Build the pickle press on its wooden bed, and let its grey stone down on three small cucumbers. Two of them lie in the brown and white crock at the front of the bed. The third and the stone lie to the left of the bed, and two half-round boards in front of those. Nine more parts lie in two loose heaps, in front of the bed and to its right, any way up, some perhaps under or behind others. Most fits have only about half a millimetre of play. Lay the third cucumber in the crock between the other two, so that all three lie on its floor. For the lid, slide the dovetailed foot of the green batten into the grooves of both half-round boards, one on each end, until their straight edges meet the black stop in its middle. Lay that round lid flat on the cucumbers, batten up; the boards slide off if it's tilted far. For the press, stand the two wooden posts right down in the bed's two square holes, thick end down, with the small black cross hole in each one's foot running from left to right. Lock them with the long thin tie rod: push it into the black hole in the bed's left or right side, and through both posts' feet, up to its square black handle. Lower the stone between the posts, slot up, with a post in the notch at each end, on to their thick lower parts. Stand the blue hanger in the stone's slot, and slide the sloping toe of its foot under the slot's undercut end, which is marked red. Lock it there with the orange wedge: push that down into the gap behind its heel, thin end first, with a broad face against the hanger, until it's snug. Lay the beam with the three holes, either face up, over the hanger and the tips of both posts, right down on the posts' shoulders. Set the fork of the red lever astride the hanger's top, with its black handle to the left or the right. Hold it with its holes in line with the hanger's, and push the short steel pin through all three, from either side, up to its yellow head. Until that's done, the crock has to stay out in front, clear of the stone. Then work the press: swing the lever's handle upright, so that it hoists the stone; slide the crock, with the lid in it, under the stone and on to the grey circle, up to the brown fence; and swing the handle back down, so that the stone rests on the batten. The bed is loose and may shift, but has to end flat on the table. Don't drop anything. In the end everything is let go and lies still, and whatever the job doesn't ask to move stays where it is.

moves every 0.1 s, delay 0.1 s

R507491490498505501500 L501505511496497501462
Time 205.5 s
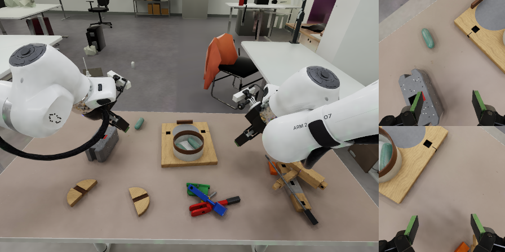C538 R555616387481587546577484561082e604503267 L446607390520585549585510448081e397504264

R513483479496509502500 L502510522492494501462
R518476472496511501500 L505512531490493502466
R511485481497507500500 L504506520494495501475
R510488484497507500500 L503505517494495501484
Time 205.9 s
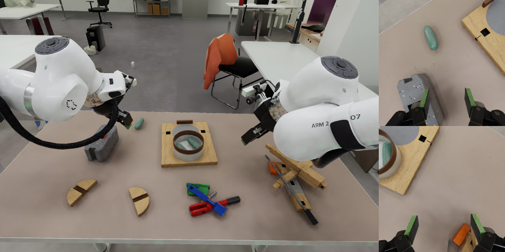C538 R559609379485588544584488552082e607504254 L448611398515590541588506453056e401504275

R513485482496510502500 L502507520492494501493
R517476474496511502500 L504512529490493502500
R511484481497506501500 L504508521494496502500
R510488483497506501500 L503506517494496502500
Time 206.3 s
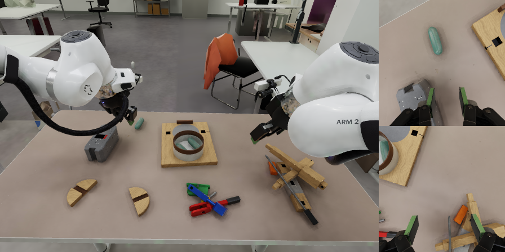C538 R565601370488590541591493541082e610509238 L449616408509595531592504461044e406506288

R513486482496510502500 L502506519492493501500
R517477474496511501500 L503511530490492502500
R511484481497507500500 L504509522494496501500
R510489484497507501500 L503506518494496501500
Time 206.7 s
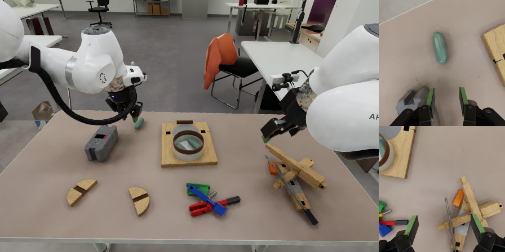C538 R570595363491592538595496530082e611514227 L450619415506597522595502468044e409510298

R513486482496509502500 L502505518492494501500
R515479477496509501500 L503509525491494502500
R510483481497507501500 L504509522494495501500
R504496493499503501500 L503505515495496501500
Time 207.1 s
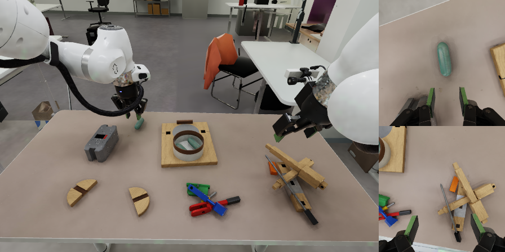C538 R575589355494594534598500518082e612521218 L451623424502599511597500477044e412516311

L502502513495496501500
L503504514495496500500
L503505512496497500500
L501503508497498500500
